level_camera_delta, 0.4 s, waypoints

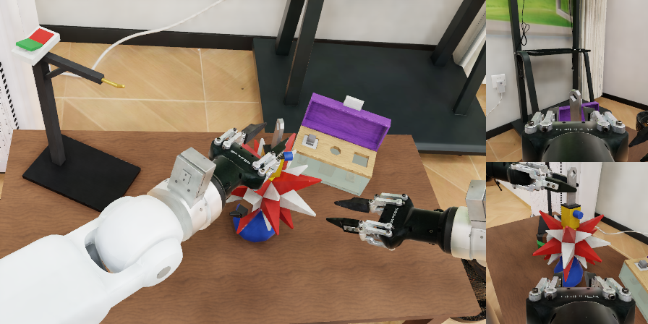R 271 700 455, -75 51 42, 48 -2 88, 35. L 146 596 519, 59 19 79, 80 0 -60, 42. Camera 1130, 13 79 60, 99 -16 0

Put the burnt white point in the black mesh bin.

R500500500500500500499 L497501506499532501501
